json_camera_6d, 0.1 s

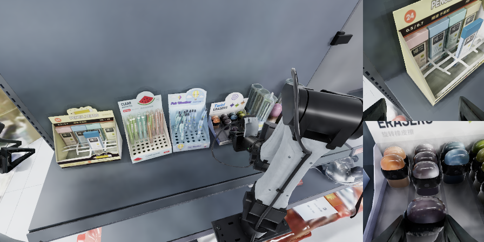R 223 51 701, -27 -32 91, 96 -11 24, 36. L -475 79 503, 37 -14 92, 90 29 -32, 66. Camera 562, 0 -72 -69
{"right": {"position": [0.223, 0.051, 0.701], "rotation": [-0.027, -0.942, -0.335, 0.963, -0.114, 0.243], "gripper": 0.036}, "left": {"position": [-0.475, 0.079, 0.503], "rotation": [0.223, -0.946, -0.237, 0.901, 0.293, -0.321], "gripper": 0.066}}

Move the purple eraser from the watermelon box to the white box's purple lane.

{"right": {"position": [0.224, 0.035, 0.699], "rotation": [-0.051, -0.909, -0.413, 0.966, -0.151, 0.211], "gripper": 0.026}, "left": {"position": [-0.475, 0.079, 0.503], "rotation": [0.223, -0.946, -0.235, 0.901, 0.292, -0.321], "gripper": 0.066}}
